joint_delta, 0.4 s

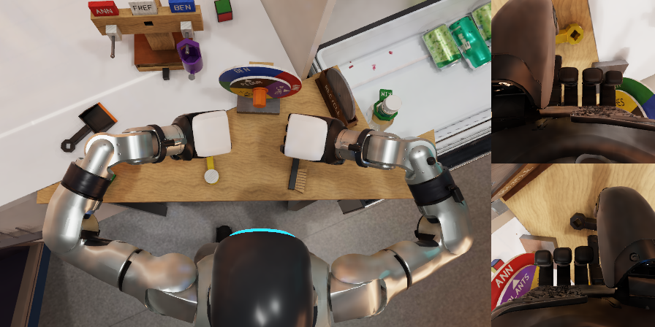R joints -43 -69 21 -9 -21 -55 40, 256 -104 46, -23 5 -97, 21 98 0, 30, tips -64 78 186, -70 126 191, -56 85 122, -74 95 116, -93 101 109. L joints -59 79 -41 -5 20 -57 -32, 267 112 46, 2 1 -100, -13 99 1, 29, tips -25 -71 195, -26 -122 201, -29 -83 134, -49 -87 131, -70 -93 128. Camera 81 27 878, 18 0 -98, -1 -100 0

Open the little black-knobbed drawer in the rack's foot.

R699420319489492497381506t500501500i500499500 L589522620578746428737507t500499500i500500500
